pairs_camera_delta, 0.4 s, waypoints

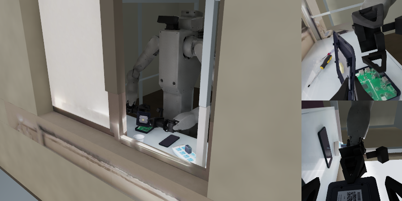R -17 106 1973, 72 23 -65, -4 -93 -37, 89. L -7 140 1895, -71 -16 69, 70 -2 72, 8. Camera 888, 0 -94 -34

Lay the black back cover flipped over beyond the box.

R: position x=-37 y=-25 z=+26 rotation rx=-0.1 ry=+0.1 rz=+1.6 grip=+1 | L: position x=-25 y=+20 z=-45 rotation rx=-17.4 ry=+0.3 rz=+7.5 grip=-8
